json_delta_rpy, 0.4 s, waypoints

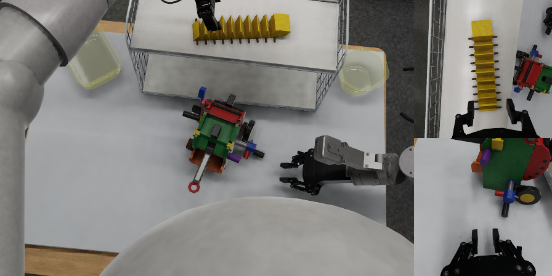R 367 -103 41, 2 83 -55, 100 0 3, 23. L 578 75 278, 4 -27 -96, -99 -14 0, 50. Camera 96 34 1021, 32 4 -95, 11 -99 0

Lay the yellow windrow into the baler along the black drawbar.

{"right": {"position": {"x": -1.8, "y": 3.9, "z": -0.3}, "rotation": {"roll": -0.1, "pitch": -0.3, "yaw": 0.5}, "grip": 0.33}, "left": {"position": {"x": 5.2, "y": -12.7, "z": -48.1}, "rotation": {"roll": 0.6, "pitch": -0.2, "yaw": 1.3}}}
